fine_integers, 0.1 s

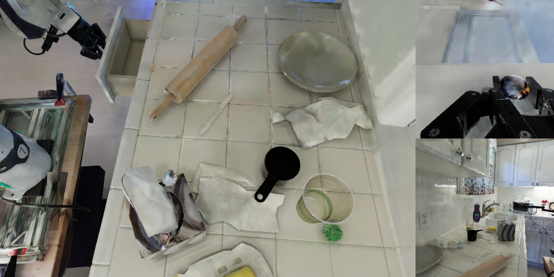R 189 422 -133, 46 -5 -89, 13 99 1, 36. Camera 508 -305 595, 3 45 -89, 100 -6 0
18923,42222,-13331,1765,26542,-277,3598

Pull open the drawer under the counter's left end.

16736,42576,-13326,1806,26637,-472,13
